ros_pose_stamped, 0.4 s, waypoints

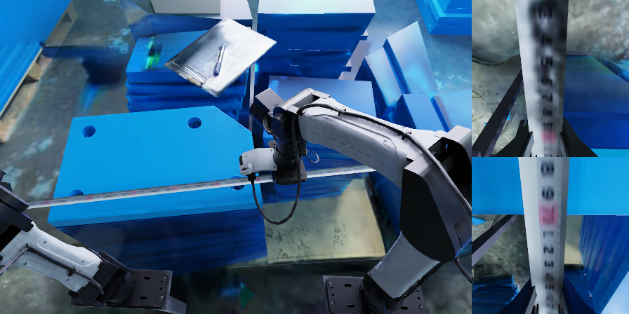R 243 -79 249, -1 0 -100, 99 16 -1, 18. L 146 543 250, -2 1 -100, 99 16 -1, 18. Camera -72 8 888, 50 3 -87, 4 -100 -2
right_pose: {position: {x: 0.2433, y: -0.0792, z: 0.2486}, orientation: {x: -0.650, y: -0.760, z: 0.003, w: 0.006}}
right_gripper: {position: 0.0184}
left_pose: {position: {x: 0.1460, y: 0.5430, z: 0.2502}, orientation: {x: -0.649, y: -0.760, z: 0.001, w: 0.009}}
left_gripper: {position: 0.0179}

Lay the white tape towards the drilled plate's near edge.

right_pose: {position: {x: 0.2322, y: -0.0848, z: 0.2258}, orientation: {x: -0.663, y: -0.749, z: 0.011, w: 0.001}}
right_gripper: {position: 0.0063}
left_pose: {position: {x: 0.1531, y: 0.5400, z: 0.2180}, orientation: {x: -0.659, y: -0.752, z: 0.012, w: 0.000}}
left_gripper: {position: 0.0108}
